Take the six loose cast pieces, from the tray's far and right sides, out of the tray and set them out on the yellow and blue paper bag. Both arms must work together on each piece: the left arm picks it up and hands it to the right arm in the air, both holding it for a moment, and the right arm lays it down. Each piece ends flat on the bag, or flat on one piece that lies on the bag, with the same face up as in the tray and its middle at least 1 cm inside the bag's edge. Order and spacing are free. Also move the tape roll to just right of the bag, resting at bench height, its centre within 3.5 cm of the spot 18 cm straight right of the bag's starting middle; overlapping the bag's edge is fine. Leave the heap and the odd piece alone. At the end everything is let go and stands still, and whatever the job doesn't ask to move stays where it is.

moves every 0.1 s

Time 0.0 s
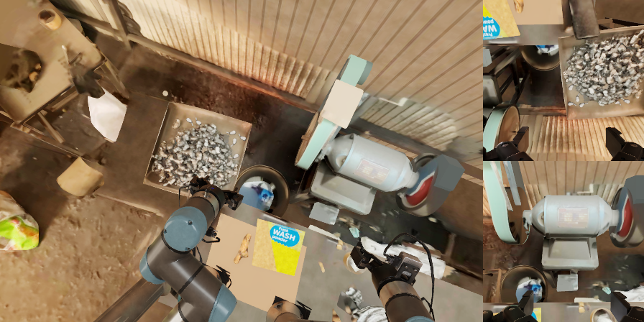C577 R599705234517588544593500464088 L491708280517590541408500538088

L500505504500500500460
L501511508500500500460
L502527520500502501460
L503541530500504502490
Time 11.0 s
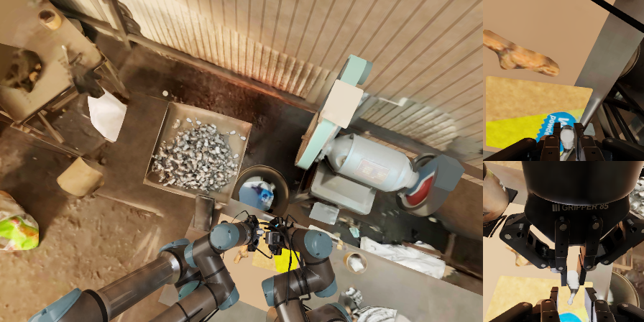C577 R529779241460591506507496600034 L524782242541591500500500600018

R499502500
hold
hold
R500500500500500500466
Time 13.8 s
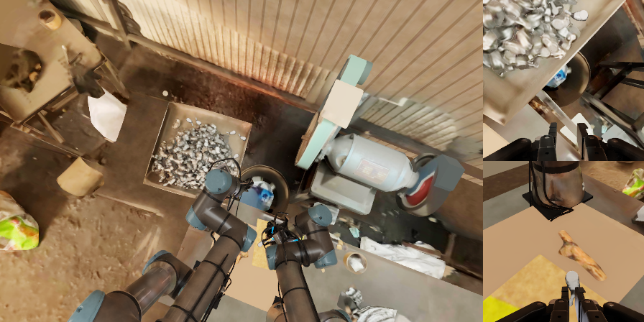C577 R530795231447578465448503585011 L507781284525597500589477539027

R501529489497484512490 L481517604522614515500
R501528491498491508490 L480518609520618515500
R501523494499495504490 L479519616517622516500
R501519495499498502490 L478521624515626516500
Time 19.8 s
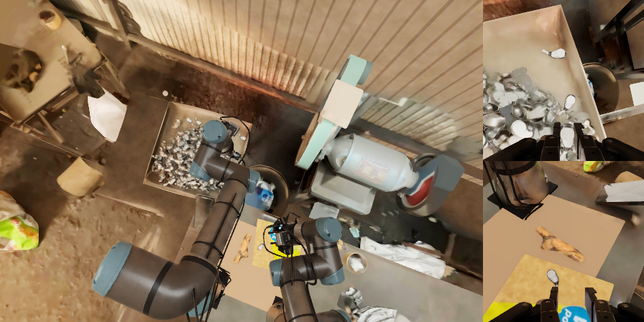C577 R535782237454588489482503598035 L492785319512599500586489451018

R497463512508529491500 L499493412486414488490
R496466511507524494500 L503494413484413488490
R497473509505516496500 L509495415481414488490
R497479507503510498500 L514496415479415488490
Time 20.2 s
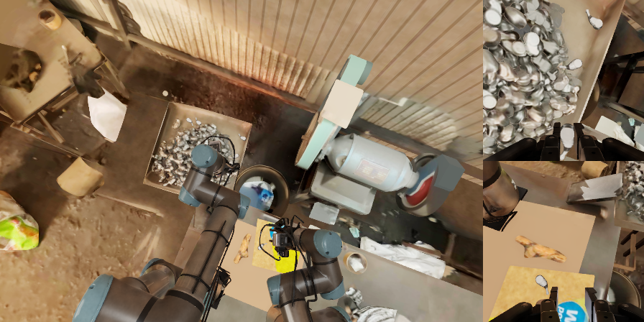C577 R534774239459591504503497600035 L492783300522598500596479518018

R498486505501505499500 L521497415477416488490
R499491503 L527497414476417488490
R499495502 L534498414474420488490
R500497501 L540498414473422488490
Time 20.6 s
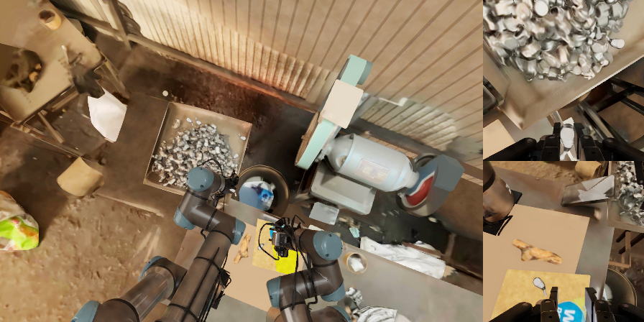C577 R534772240460591505506497600035 L497782282530595500565479573018

L547499415473427489490
L553499415474432490490
L560500414478445492490
L566500411483458493490
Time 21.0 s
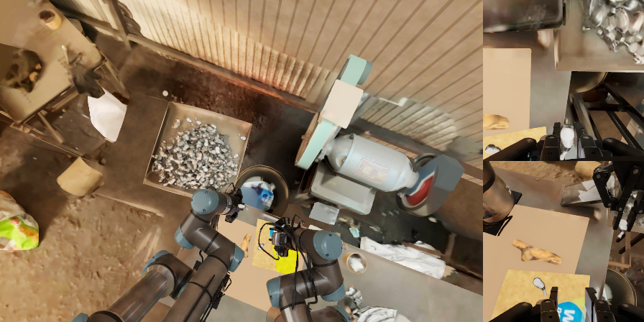C577 R534772240460591505507497600035 L507782265537593500521491597018

R498504500 L564501417488471495490
R496508500 L558501425492482497490
R492517501 L544502442495490498490
R489526501 L531502458498495499490
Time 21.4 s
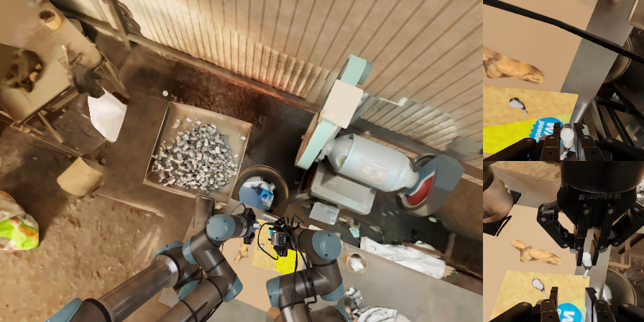C577 R533773241460591506507497600035 L522781247540592500502499600018

R489526501 L519502474
R490524500 L510502485
R493517500 L505502492
R496511499 L502501496
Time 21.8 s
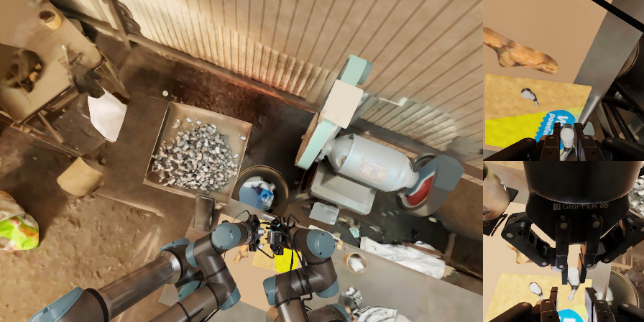C577 R531778241460591506507497600035 L525782242540591501500499600018

R498507499 L501501498
R499504499
R500503499
R500502499
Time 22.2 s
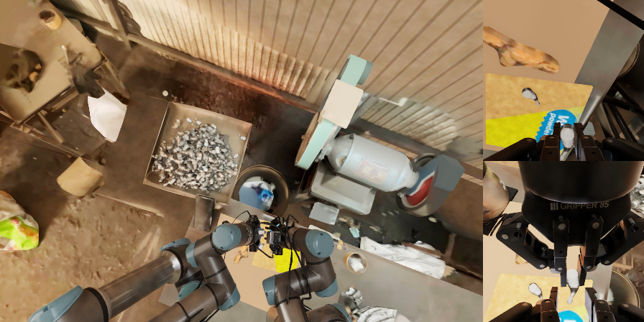C577 R530779241460591506507497600035 L525782242540591501500499600018

hold
hold
hold
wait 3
R499499501500500500466
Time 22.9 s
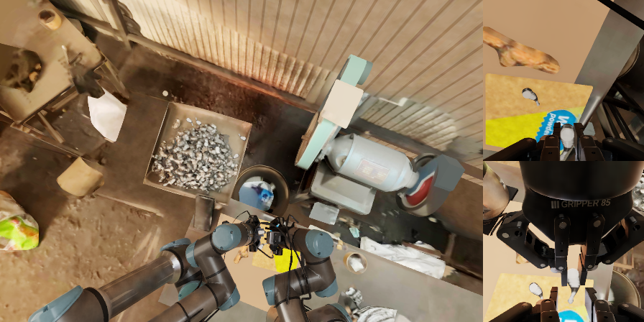C577 R531780241460591505507497600035 L525782242540591501500499600018

R499499501500500500466
R499499501500500500466
hold
R500499501501500500476
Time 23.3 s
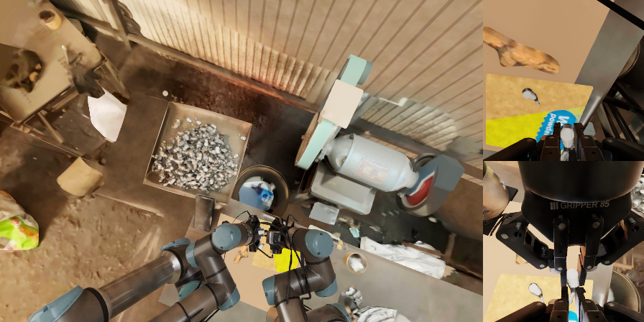C577 R530780241460591505507497600012 L525782242540591501500499600018

R500500501500500500489
R500500501500500500490
R500500501500500500490 L500500500500500500514
L499500500500500500509
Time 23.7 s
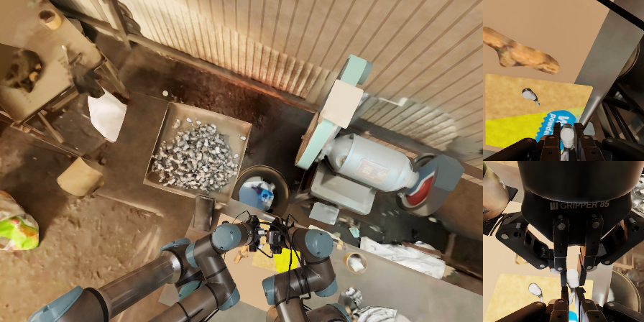C577 R530780241460591505507497600011 L525782242540592501500499600018

L494497500499500500509
L488493500499500500509
L476487504500500500506
L467483508
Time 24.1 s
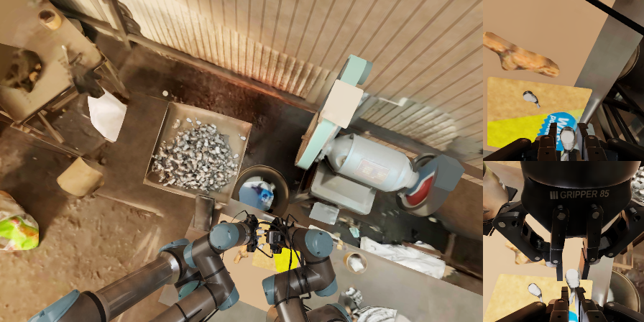C577 R530779241460591506506497600011 L522781242540592500500500600027

R501503496 L457483524501501500500
R502505493 L450485539501502501500
R505511486499493502490 L445490559502505503500
R507516480497487503490 L441495574503508505500
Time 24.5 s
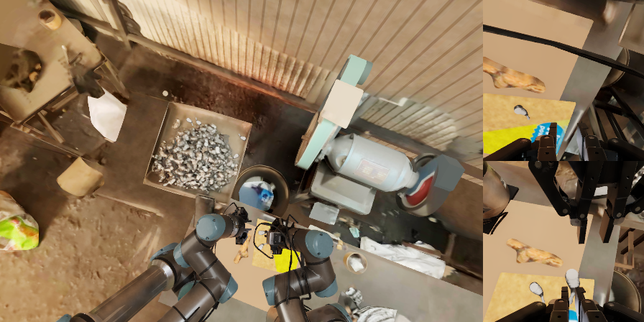C577 R531781240460591505505497600011 L511777251539592501502498600027

R509522473494475507490 L440499586504512507500
R511527467492466509490 L439503593505514508500
R512530464491458514490 L439505597505517510500
R512531463491454518490 L439506599505519511500
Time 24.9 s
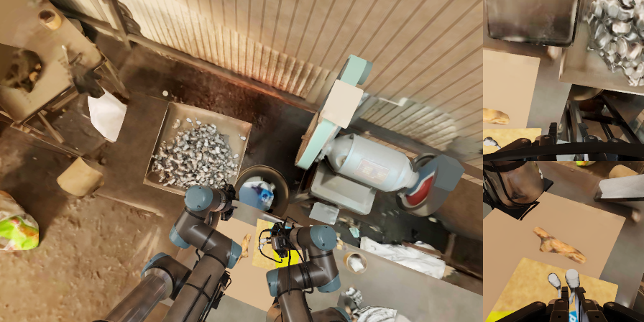C577 R533786234456589491484501599011 L500777270534594500511495599027

R512531465492456520490 L439507600505520513500
R511530467492460521490 L439507601505521513500
R509530471494469519490 L439507601505522514500
R508529475495477515490 L439507601504523514500
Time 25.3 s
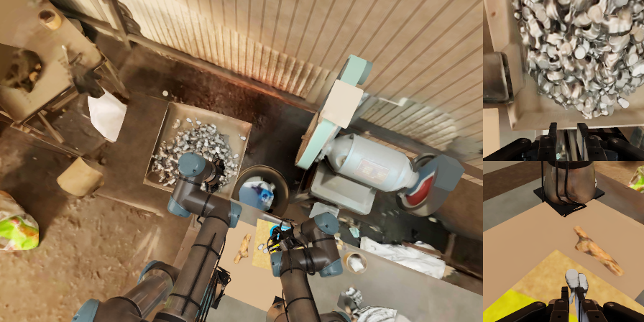C577 R536794225449579466447502585011 L484778297522597500531493595027

R506529480497485511490 L440507601504523514500
R505529484498491507490 L440507601503522513500
R504525488499495504490 L440508600502521513500
R503520490 L440508600502520512500
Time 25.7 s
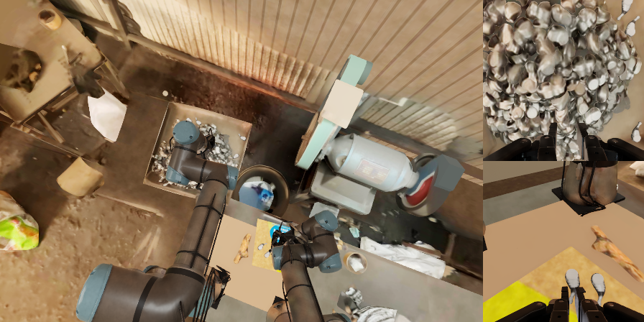C577 R537801221447575460439499579011 L470780322511599500549495587027

R502513493 L441511599501518511500
R501508496 L442514597501517510500
R500504497 L446520589500513508500
R500502498 L450526582500510506500
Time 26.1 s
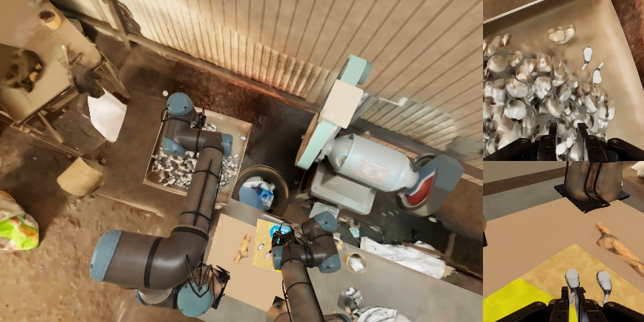C577 R538803220447574459438499579011 L458782343503600500560498580027

R500501498 L456534571500507504500
L461541562500504502500
L467546551
L471550543
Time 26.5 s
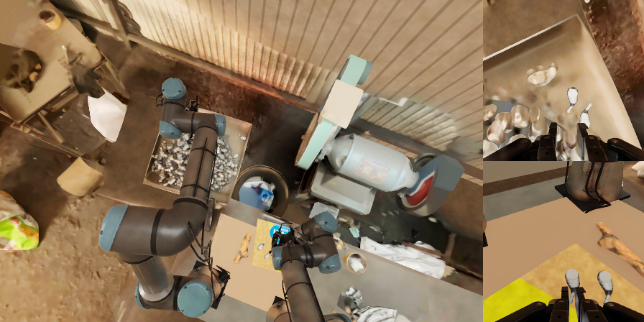C577 R538804220447574459438499579011 L447792361500600500564500577027

L478543533
L484535524
L490524515
L494514509
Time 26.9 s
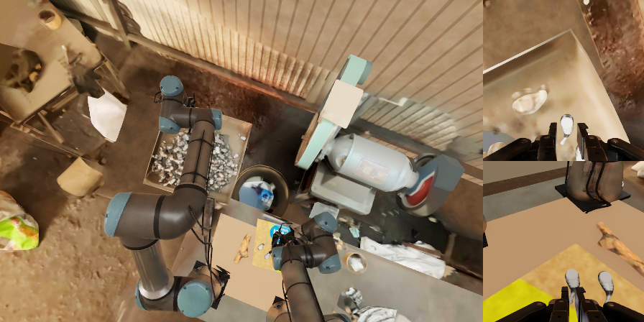C577 R538804219447574459438499579011 L443801367500600500564500577027

L496508505
L498504503
L499502501
hold
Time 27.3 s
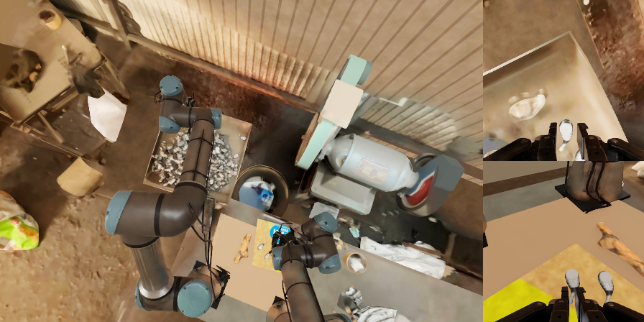C577 R538804219447574459438499579011 L442802368500600500564500577027

hold
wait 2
R500500501500500500523 L500504499
R500500501500500500523 L500508499
R500500501500500500523 L500512499
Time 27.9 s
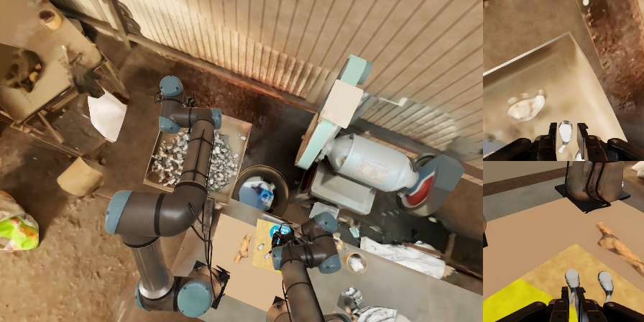C577 R538804220447574459438499579014 L442803368500600500564500577027

R500500500500500500523 L500514499
R500500500500500500516 L500516499
L500514499
L500510499
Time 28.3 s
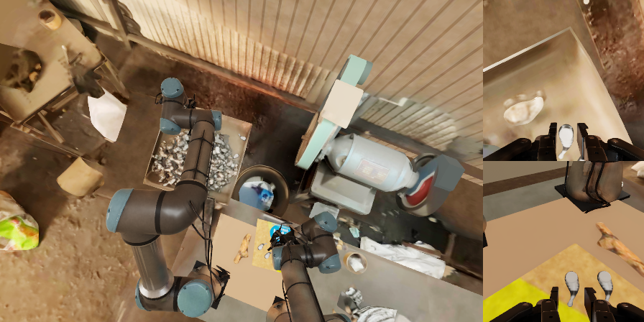C577 R538804220447574459438499579034 L442806368500600500564500577027

L500506499
L500504499
L500502499
hold
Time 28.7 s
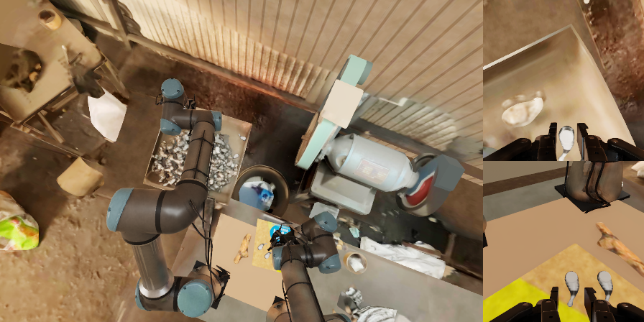C577 R538804220447574459438499579034 L442807368500600500564500577027

hold
hold
L500499500500500500473
L500499500500500500473
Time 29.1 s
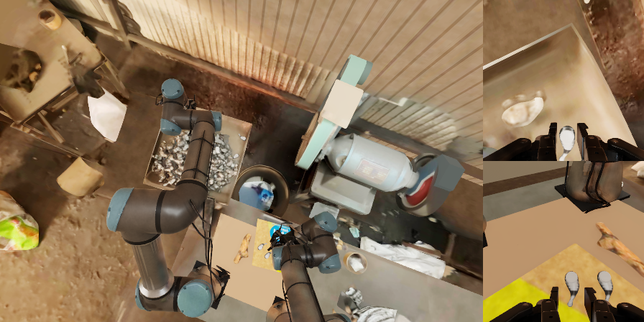C577 R538804220447574459438499579034 L442807368500600500564500577027

L500499500500500500473
hold
L500499500500500500482
L500499500500500500482
R502496501 L500492499500500500482
R504492503 L501485498
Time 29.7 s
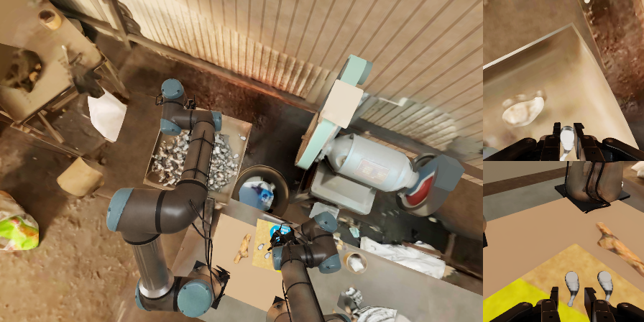C577 R538804220447574459438499579034 L442807368500600499564500577018

R508484506500501499500 L502468496
R511477510500502498500 L504451495
R511473512501505496500 L506442491
R510470514502509494500 L509438488501498499490
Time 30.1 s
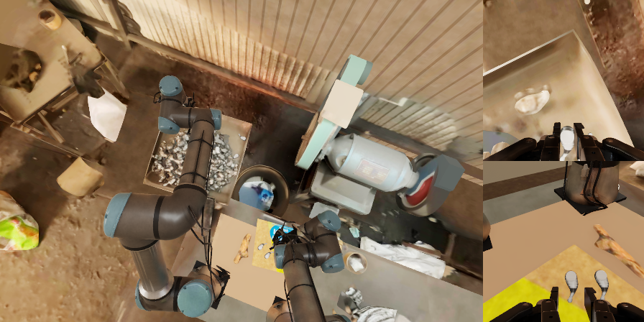C577 R540799221447575460440500580034 L443798366500600499564500577018

R507469516503514491500 L514442479501497498490
R504468518503518489500 L518446472501495497490
R499467520504523487500 L524455460500493496490
R496465523505527485500 L529463451500492495490
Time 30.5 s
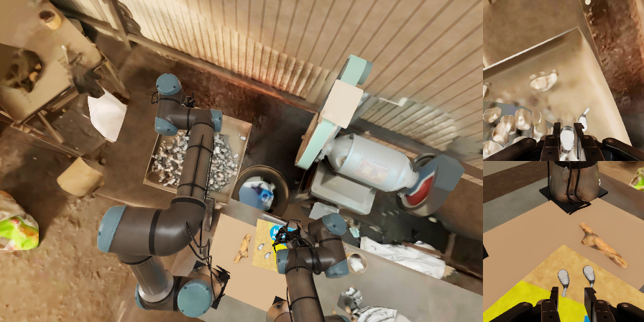C577 R541791225449580469452503588034 L446785360502600500561499579018

R491464525506532485500 L536472439500490494490
R488463526507536485500 L541479429499488493490
R484461528508537486500 L547487419499485491490
R482460528508538488500 L551493411499483490490
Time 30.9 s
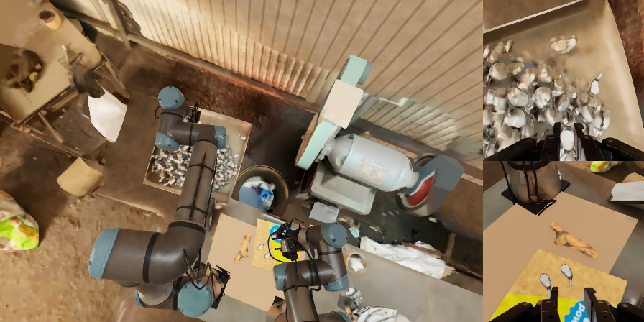C577 R539784231454587485475503597034 L454780346507600499555497584018

R482463527508533491500 L554498406498481489490
R482465525507528494500 L555501403498480488490
R485472520505519496500 L556503401497479487490
R488478516503512498500 L557504400496479487490
